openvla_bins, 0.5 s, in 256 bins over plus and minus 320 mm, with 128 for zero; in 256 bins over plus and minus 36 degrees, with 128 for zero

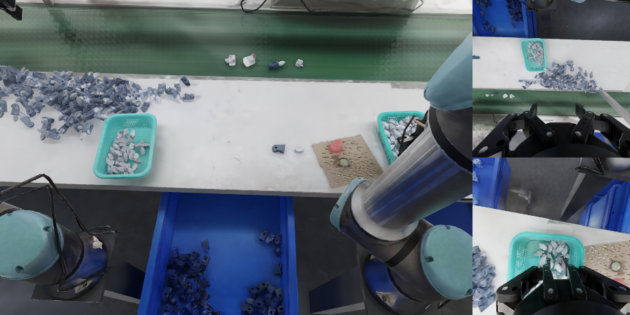R 489 -6 823, 0 51 86, -99 12 -7, 31. L -449 -267 539, 1 4 100, -100 -2 1, 87. Camera 750, -1 -51 -86

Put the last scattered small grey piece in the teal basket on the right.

128 111 98 128 128 128 99 128 128 128 128 128 128 255
